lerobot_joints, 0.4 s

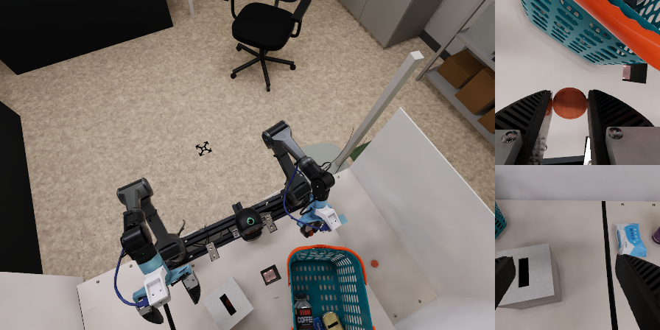R joints 1 41 -68 1 70 0, 210 -274 491, 78 4 -62, 4 -100 -1, 93. L joints 11 40 -34 -22 65 7, 170 235 293, 45 -25 -86, 8 -94 32, 31. Camera 247 -72 1352, -38 18 -91, 43 90 0
{"right_j1.pos": 1.4, "right_j2.pos": 40.8, "right_j3.pos": -68.4, "right_j4.pos": 0.7, "right_j5.pos": 70.0, "right_j6.pos": 0.2, "right_grip.pos": 100, "left_j1.pos": 10.5, "left_j2.pos": 40.3, "left_j3.pos": -33.6, "left_j4.pos": -22.0, "left_j5.pos": 64.9, "left_j6.pos": 7.1, "left_grip.pos": 34}

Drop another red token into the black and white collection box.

{"right_j1.pos": 1.4, "right_j2.pos": 40.8, "right_j3.pos": -68.4, "right_j4.pos": 0.7, "right_j5.pos": 70.0, "right_j6.pos": 0.2, "right_grip.pos": 100, "left_j1.pos": -2.8, "left_j2.pos": 33.7, "left_j3.pos": -34.4, "left_j4.pos": -26.6, "left_j5.pos": 66.1, "left_j6.pos": 7.1, "left_grip.pos": 27}
